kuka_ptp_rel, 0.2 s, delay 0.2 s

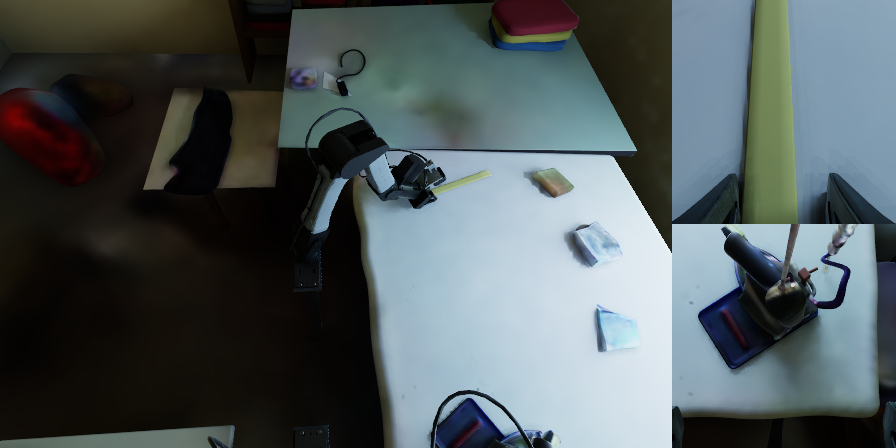R joints -12 77 99 -84 -7 -11, 274 -306 319, 49 2 -87, 2 -100 -1, 98. L joints 29 111 41 33 9 7, 400 467 13, 76 25 -60, 31 -95 -1, 44. Camera 55 -208 967, 3 52 -85, 100 -6 0

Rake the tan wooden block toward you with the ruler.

L: PTP_REL {A1 0.23, A2 3.15, A3 -1.07, A4 6.90, A5 0.71, A6 -0.38}
L: GRIP(44.4)
